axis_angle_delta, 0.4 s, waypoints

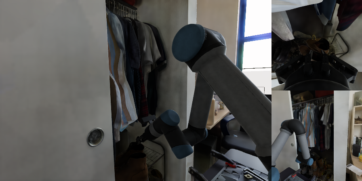R 591 123 18, 74 0 -67, -1 -100 -1, 33. Camera 23 579 395, 79 -60 -11, -60 -80 -3

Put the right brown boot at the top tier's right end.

position: 4.4 -7.2 -3.8; rotation: -0.05 0.45 -0.89 7.2; gripper: 4.1
